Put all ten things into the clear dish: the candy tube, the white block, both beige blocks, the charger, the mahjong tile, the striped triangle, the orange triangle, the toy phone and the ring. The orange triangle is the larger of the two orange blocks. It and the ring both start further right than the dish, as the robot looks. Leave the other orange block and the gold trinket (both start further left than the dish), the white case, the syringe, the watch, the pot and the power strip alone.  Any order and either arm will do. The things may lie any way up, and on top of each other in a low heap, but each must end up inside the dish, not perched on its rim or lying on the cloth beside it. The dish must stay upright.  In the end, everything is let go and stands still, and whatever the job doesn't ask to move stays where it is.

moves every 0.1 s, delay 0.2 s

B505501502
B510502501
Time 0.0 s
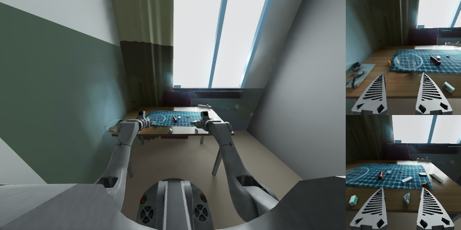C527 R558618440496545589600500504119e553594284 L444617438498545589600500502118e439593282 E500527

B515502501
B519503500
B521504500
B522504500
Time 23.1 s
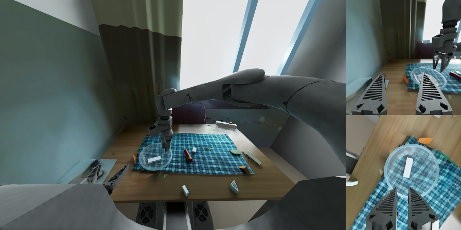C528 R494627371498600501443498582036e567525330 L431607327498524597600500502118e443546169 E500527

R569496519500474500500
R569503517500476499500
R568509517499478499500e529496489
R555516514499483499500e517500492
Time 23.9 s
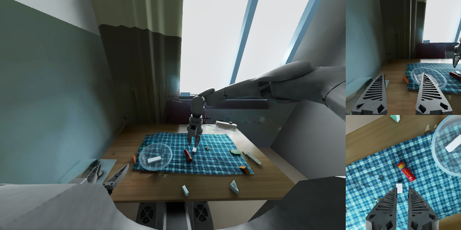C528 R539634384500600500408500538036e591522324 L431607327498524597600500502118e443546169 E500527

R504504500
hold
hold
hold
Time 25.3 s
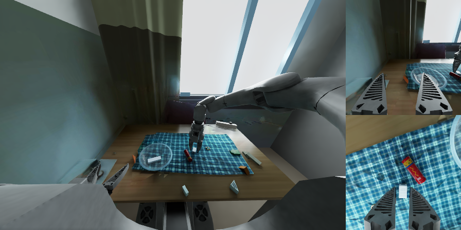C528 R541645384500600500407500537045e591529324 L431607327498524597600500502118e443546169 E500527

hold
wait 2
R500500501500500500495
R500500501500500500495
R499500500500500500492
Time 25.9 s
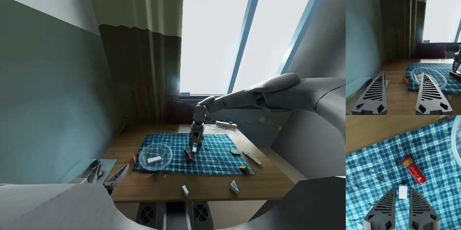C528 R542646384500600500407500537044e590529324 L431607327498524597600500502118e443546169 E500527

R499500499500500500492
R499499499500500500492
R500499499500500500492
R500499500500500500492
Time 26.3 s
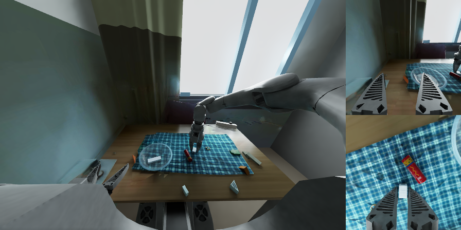C528 R541646384500600500407500537031e590529324 L431607327498524597600500502118e443546169 E500527

R500499500500500500492
R500499500500500500492
R500499500500500500495
R500499500500500500495
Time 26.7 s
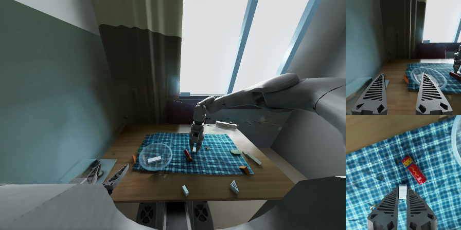C528 R541646384500600500407500537025e590529324 L431607327498524597600500502118e443546169 E500527

R500490500500500500506
R500481500
R499471500
R498465501
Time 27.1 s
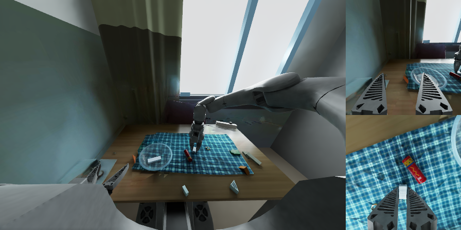C528 R542643384501600500407501537025e591527324 L431607327498524597600500502118e443546169 E500527

R497476501
R497490500
R497497498
R498498499
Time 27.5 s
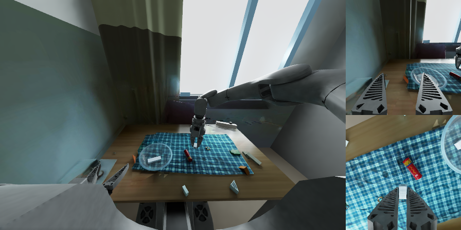C528 R542635385501600500407501537025e592523324 L431607327498524597600500502118e443546169 E500527

R498498499
R497498499
R497498498
R497498498
R497498498
R497498499
R497498499
R498498499
R498498499
R498499499
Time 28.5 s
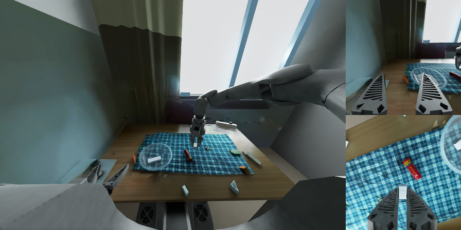C528 R542635385501600500407500537025e592523324 L431607327498524597600500502118e443546169 E500527

R491495497500501501500
R484491495500503501500
R470487493500508501500
R458485491500512502500
R444489487501518502500e481485508
R437493484501523502500e473487510
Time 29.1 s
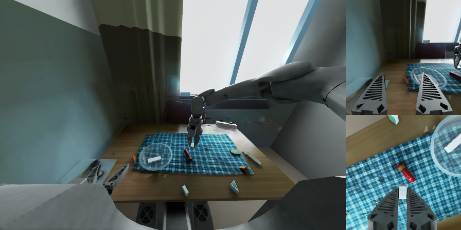C528 R531631381498600500411499546025e589521325 L431607327498524597600500502118e443546169 E500527

R434496483501526502500
R432498483501528503500
R433502481501529503500
R434504479500528503500
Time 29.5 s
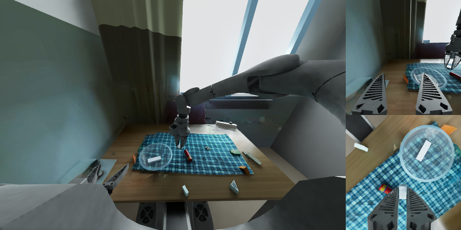C528 R505628375494600502435495575025e577519328 L431607327498524597600500502118e443546169 E500527

R435504478500526502500
R435505479500525502500
R440508479500519501500
R446511479499515500500
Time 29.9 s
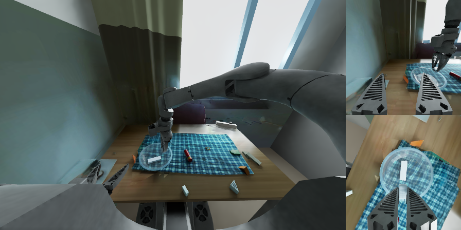C528 R478628368491599506468491594025e558525330 L431607327498524597600500502118e443546169 E500527

R461517483499508500500
R476522487
R490521493
R496519498
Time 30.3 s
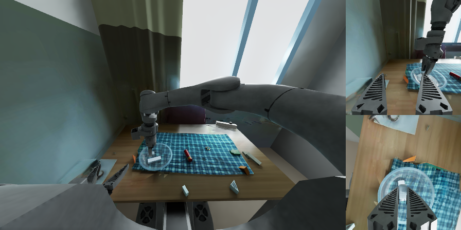C528 R462633362491599507481492598025e541533326 L431607327498524597600500502118e443546169 E500527

R498514500
R499510500
R499507501
R499506501
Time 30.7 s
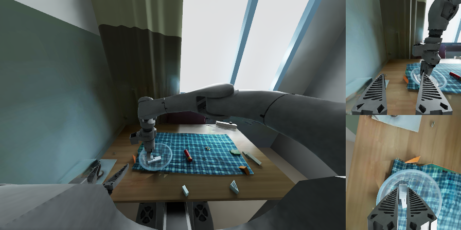C528 R461639361491599507481492598025e538537325 L431607327498524597600500502118e443546169 E500527

R499503501
hold
hold
hold
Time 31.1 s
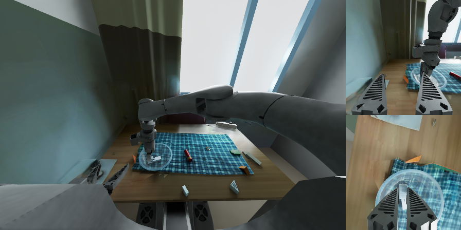C528 R461640361491599507481492598025e538538325 L431607327498524597600500502118e443546169 E500527

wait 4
R500500500500500500514
R500500500500500500512
R500500500500500500508
hold
hold
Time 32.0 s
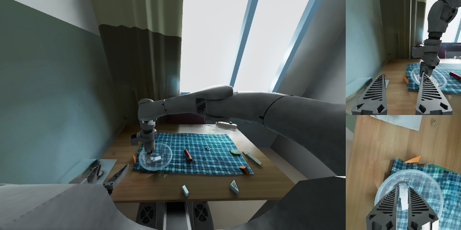C528 R461640361491599507481492598035e538538325 L431607327498524597600500502118e443546169 E500527

hold
R500491499
R500482499
R508469500
R516461500499502500500
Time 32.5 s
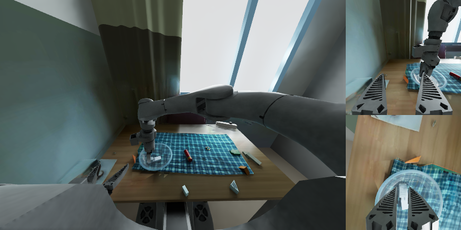C528 R461638361491599507480491598035e540536325 L431607327498524597600500502118e443546169 E500527

R540469501499506500500
R560480501499509500500
R575492502499512499500
R578496501499513499500e566493501
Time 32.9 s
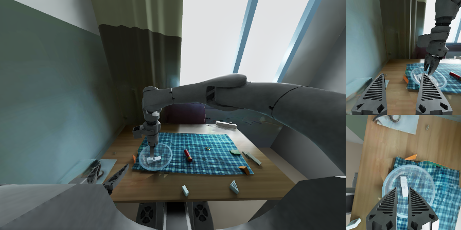C528 R474627361491599507486492599035e552530329 L431607327498524597600500502118e443546169 E500527

R579500499498514499500e565493496
R579497503499515499500
R579497501498516500500
R579499498498517500500
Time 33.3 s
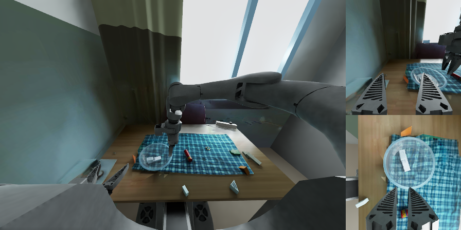C528 R503626363493600507504493600035e576528328 L431607327498524597600500502118e443546169 E500527

R579500498498518499500e556491476
R579498500498518499500
R576495502499518500500
R575497500498518500500
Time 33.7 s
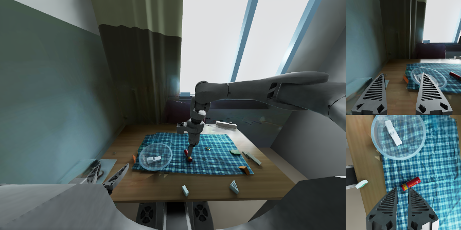C528 R534626363496600506526496596035e598528320 L431607327498524597600500502118e443546169 E500527

R575498498498518500500
R575497501499518500500e535488465
R574497501499518500500e530487465
R573491507500518500500
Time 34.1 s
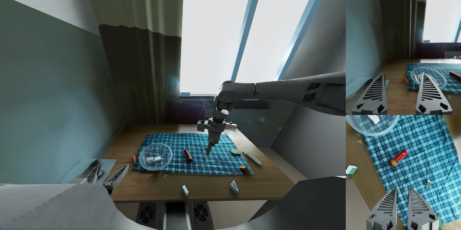C528 R565628362498600502549499587035e614526308 L431607327498524597600500502118e443546169 E500527

R573493505500517500500
R573495503500516500500
R572495502500515501500
R572495503500515501500
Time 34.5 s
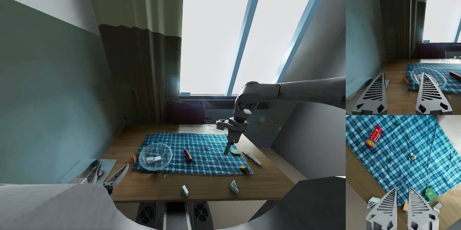C528 R595627363500600501567499574035e623523296 L431607327498524597600500502118e443546169 E500527

R571501503500514500500
R570506503500512500500
R559515501500510501500
R548520501500508500500
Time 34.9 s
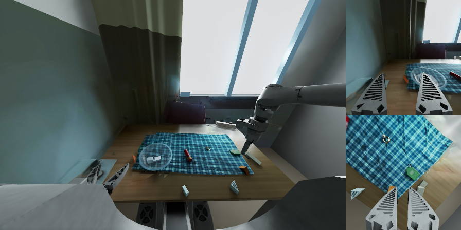C528 R624628364500600500580500560035e627524290 L431607327498524597600500502118e443546169 E500527

R532521498499505500500
R520518498
R508510498
R501503498
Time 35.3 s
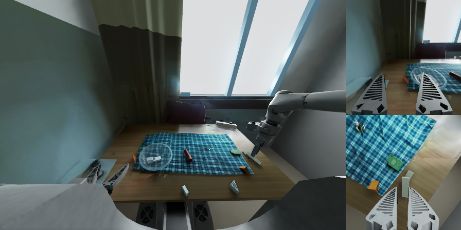C528 R639635365500600500584499554035e627527290 L431607327498524597600500502118e443546169 E500527

hold
hold
R499505501500501500516
R500511502500501500516
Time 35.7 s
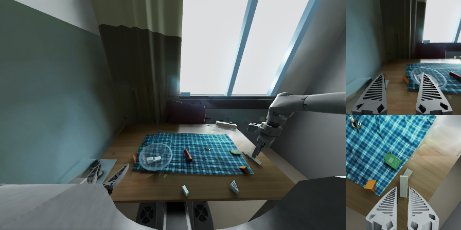C528 R639636365500600500584500554035e626528290 L431607327498524597600500502118e443546169 E500527

R499513502500501501510
R498513501
R497510501
R497507501
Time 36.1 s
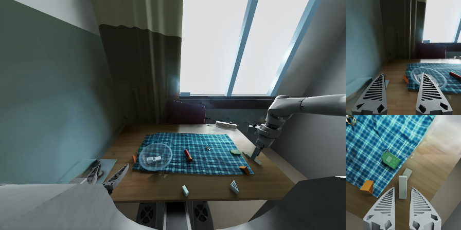C528 R640641365501600500585500553050e626529291 L431607327498524597600500502118e443546169 E500527

R497505502
R497504502
R497502502
R497500502
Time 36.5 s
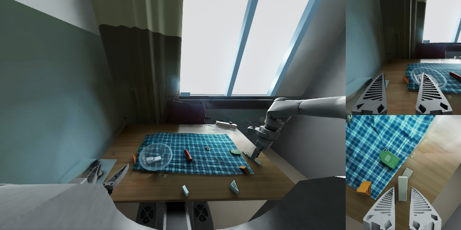C528 R640643365501600500585500553050e625530292 L431607327498524597600500502118e443546169 E500527

R497499502
R497499502
R497499502
R497499502
R497499502
R498499502
hold
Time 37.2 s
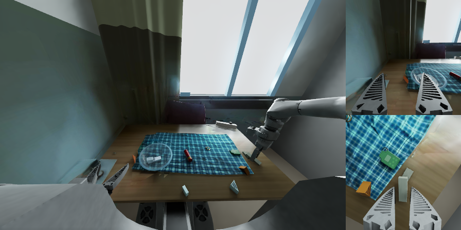C528 R640643365500600500585500553050e625531292 L431607327498524597600500502118e443546169 E500527

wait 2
R499500500500500500495
R499500500500500500495
R500500500500500500492
R500500500500500500492
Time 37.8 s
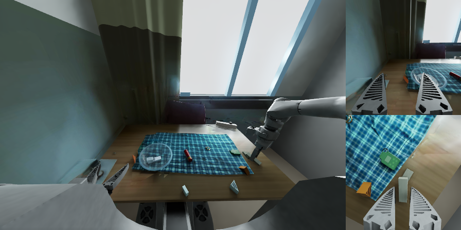C528 R640643366500600500585500553046e625531292 L431607327498524597600500502118e443546169 E500527

R499500500500500500492
R499500499500500500492
R500500499500500500492
R500500499500500500492
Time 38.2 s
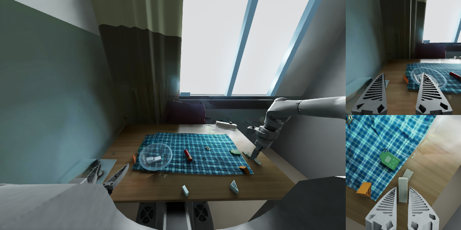C528 R639643366500600500585500553034e625531292 L431607327498524597600500502118e443546169 E500527

R501500499500501500492
R501500499500501500492
R501500499500500500492
R501500499500500500495
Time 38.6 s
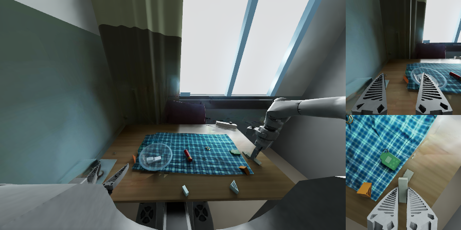C528 R639643366500600500585500553026e625531292 L431607327498524597600500502118e443546169 E500527

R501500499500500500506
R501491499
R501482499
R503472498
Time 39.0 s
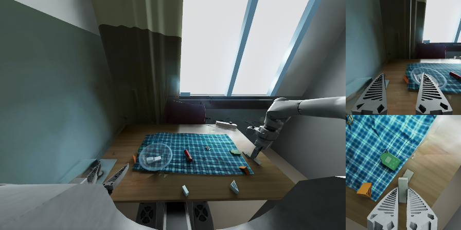C528 R639642366499600501585500553026e626530291 L431607327498524597600500502118e443546169 E500527

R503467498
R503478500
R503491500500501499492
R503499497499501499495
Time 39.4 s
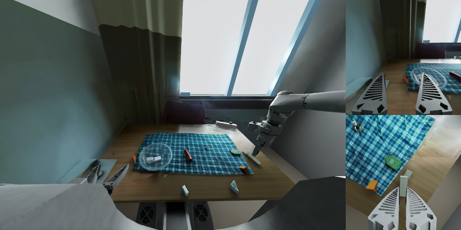C528 R639632366499600501585500553021e626527290 L431607327498524597600500502118e443546169 E500527

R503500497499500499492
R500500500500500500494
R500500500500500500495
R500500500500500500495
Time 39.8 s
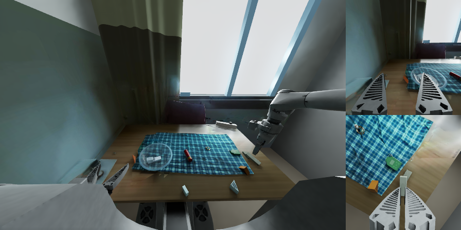C528 R639632366499600500585500553007e626526290 L431607327498524597600500502118e443546169 E500527

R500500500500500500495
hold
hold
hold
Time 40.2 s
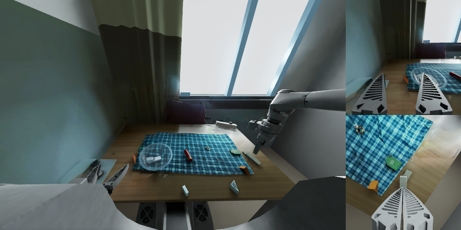C528 R639632366499600500585500553000e626526290 L431607327498524597600500502118e443546169 E500527

R500504499500500500540
R500508498500500499540
R500510497499500499540
R499511496499500499518
R500507498500500500509
R499503498
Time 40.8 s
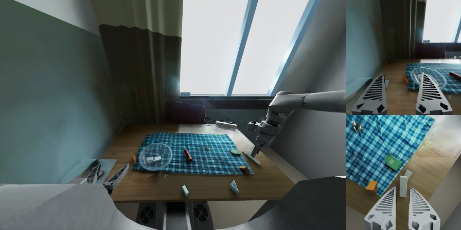C528 R639635366500600500585499553049e626527290 L431607327498524597600500502118e443546169 E500527

hold
hold
hold
R501506499500501500500
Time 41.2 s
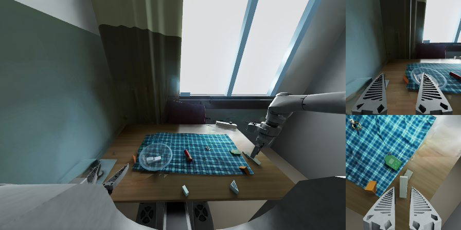C528 R638636366500600500585500553051e626528290 L431607327498524597600500502118e443546169 E500527

R502512500500503500500
R502515499
R501515499
R501511499
R501508500
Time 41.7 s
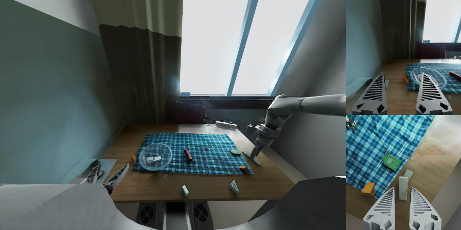C528 R639641366500600500586500551051e626530291 L431607327498524597600500502118e443546169 E500527

R501506500
R500505500
R500503500
hold
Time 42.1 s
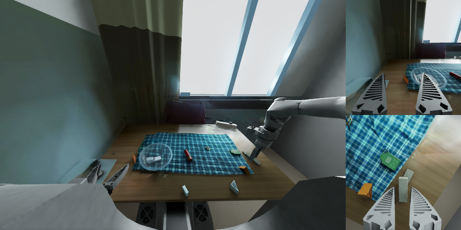C528 R639644365500600500586500551051e625531291 L431607327498524597600500502118e443546169 E500527

hold
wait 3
R500499500500501500495
R500499500500501500495
R501500499499500500492
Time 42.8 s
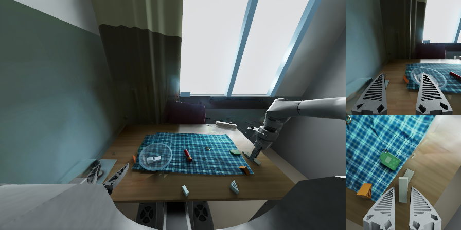C528 R639644366500600501586500551050e625531292 L431607327498524597600500502118e443546169 E500527

R501500499499500499492
R501500498500500499492
R502501497500500499492
R502500498499501500492
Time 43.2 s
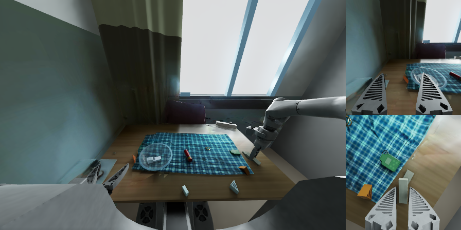C528 R638644366500600501586500551037e625531292 L431607327498524597600500502118e443546169 E500527

R502499499499501500492
R500500498500500500492
R500500498500500500492
R500500498499500500495
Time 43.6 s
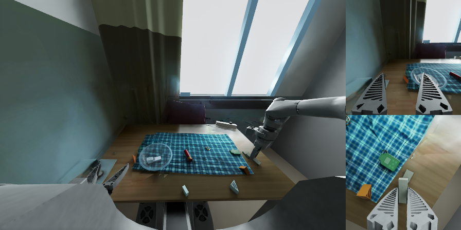C528 R639644366500600500586499551027e625531292 L431607327498524597600500502118e443546169 E500527

R500500498499500500495
R501491497500500500506
R501482497
R503472498
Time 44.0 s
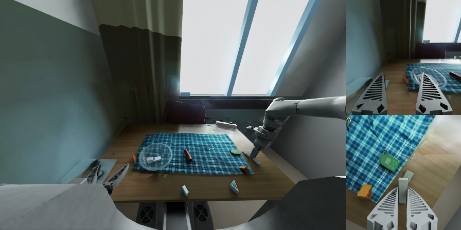C528 R638643366500600500586500551027e625530292 L431607327498524597600500502118e443546169 E500527

R503467499
R504478500
R503491500
R503499497
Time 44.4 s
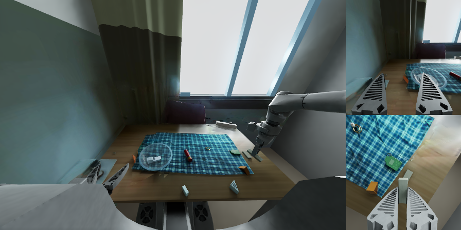C528 R638633366499600501586500551027e626527290 L431607327498524597600500502118e443546169 E500527

R504500497
R504500497
R504500497
R504500497
R504500497
R503500497
R502499498
R501499499
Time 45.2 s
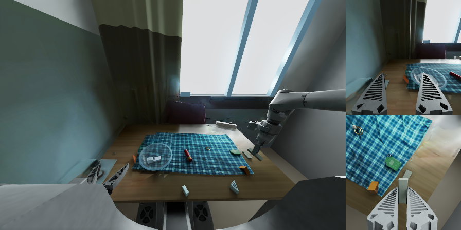C528 R638633366500600501586500551027e626526290 L431607327498524597600500502118e443546169 E500527

R501500499
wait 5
R493497500
R485495500500498499500
R466491504501495500500
R450489506502493500500
R437492506502489499500
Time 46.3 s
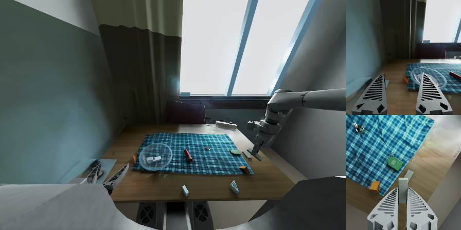C528 R633631365501600500585499553027e626526291 L431607327498524597600500502118e443546169 E500527

R430496505502486499500
R426499504502484499500
R427501503502483498500
R426502502502482498500
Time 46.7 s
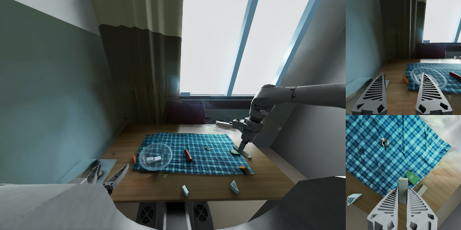C528 R607629368503600505574495567027e624524295 L431607327498524597600500502118e443546169 E500527

R426502502502481498500e481493529
R426503502502479497500e476490532
R425499507503478497500
R422498507503478498500
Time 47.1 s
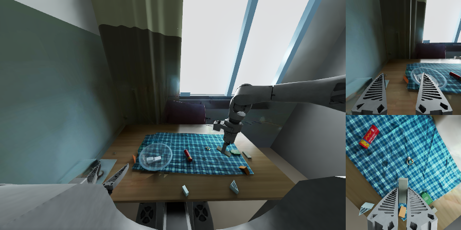C528 R579630369505599509554490584027e617523305 L431607327498524597600500502118e443546169 E500527

R423501504503478498500
R423501502503478498500
R423501501502478498500e453487532
R423501503502478498500e448484529
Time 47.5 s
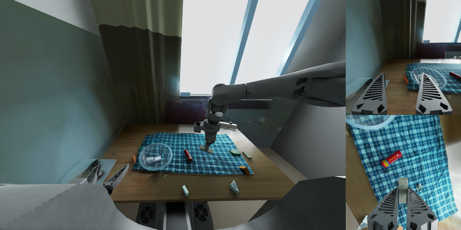C528 R550629372505599516527483595027e602520318 L431607327498524597600500502118e443546169 E500527

R422497507504479498500
R422498507504480498500
R422500505503480498500
R421500503502481498500e438491511
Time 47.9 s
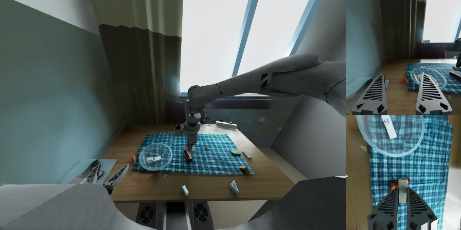C528 R521629373504598521498479598027e582517327 L431607327498524597600500502118e443546169 E500527

R423501502502482498500e437492506
R422498506503484499500
R423499504503485499500
R431504502502489499500
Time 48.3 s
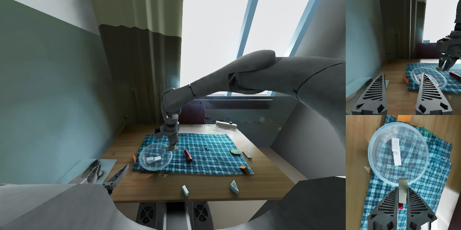C528 R491629375501597525475476594027e558516329 L431607327498524597600500502118e443546169 E500527

R439510500501491499500
R460520499500495500500
R478527496e483531494
R492526496e495529497
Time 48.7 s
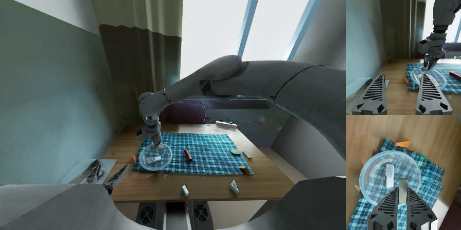C528 R469632376500596527464474590027e540521327 L431607327498524597600500502118e443546169 E500527

R497523494
R498516496
R498512498
R498508499
